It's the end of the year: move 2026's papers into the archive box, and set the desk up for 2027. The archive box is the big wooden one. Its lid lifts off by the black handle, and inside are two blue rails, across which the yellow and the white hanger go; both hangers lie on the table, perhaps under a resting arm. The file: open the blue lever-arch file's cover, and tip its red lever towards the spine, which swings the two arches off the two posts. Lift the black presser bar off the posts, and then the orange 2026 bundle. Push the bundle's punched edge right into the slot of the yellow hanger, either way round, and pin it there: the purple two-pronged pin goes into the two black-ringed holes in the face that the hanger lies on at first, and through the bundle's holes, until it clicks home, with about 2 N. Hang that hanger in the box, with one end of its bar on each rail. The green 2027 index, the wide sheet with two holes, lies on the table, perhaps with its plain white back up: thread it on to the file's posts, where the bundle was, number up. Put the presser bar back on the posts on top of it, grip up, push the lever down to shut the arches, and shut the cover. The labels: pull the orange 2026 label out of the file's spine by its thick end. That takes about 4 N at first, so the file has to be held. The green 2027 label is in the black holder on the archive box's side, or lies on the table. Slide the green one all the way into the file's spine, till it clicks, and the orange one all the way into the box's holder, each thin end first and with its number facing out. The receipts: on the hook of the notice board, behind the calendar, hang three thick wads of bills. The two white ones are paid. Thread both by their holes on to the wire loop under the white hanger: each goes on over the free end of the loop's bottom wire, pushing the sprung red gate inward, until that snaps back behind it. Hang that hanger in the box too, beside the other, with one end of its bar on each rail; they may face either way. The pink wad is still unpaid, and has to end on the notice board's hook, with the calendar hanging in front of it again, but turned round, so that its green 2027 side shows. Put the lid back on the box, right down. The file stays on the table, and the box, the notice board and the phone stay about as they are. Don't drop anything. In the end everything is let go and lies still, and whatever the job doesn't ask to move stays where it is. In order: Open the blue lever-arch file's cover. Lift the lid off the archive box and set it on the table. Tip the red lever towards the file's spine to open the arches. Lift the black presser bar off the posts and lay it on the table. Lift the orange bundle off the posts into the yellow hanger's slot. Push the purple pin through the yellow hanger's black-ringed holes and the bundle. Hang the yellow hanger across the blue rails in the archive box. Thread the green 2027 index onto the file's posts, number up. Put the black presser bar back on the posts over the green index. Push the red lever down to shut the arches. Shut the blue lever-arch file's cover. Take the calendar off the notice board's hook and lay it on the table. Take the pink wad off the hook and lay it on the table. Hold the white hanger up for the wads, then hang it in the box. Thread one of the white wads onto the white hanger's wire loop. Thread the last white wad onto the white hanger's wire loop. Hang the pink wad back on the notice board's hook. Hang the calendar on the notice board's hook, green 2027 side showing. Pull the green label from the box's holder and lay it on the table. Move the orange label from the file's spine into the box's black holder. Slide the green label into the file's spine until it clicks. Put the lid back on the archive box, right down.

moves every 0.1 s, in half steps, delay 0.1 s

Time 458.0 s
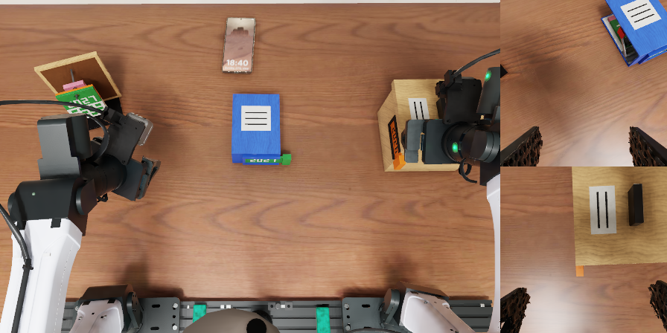C570 R576666322501589546600499500093 L452675318533578553588495453060

done
